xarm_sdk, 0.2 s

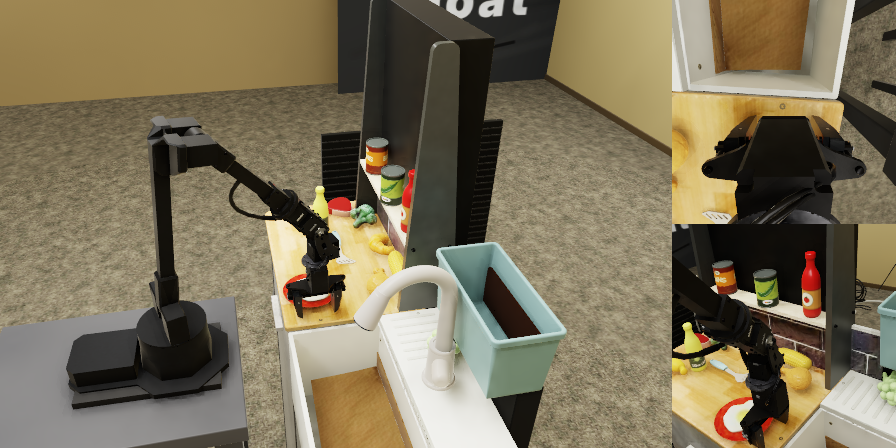R 231 79 14, 1 1 -100, -100 -7 -1, 56. Camera 126 -692 661, 15 84 -53, 98 -18 -1
arm.set_servo_cartesian([230.8, 78.7, 14.0, -179.3, 0.4, -85.8])
arm.set_gripper_position(843)

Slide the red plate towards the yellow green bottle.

arm.set_servo_cartesian([225.0, 119.9, 12.1, -180.4, -0.3, -83.8])
arm.set_gripper_position(846)
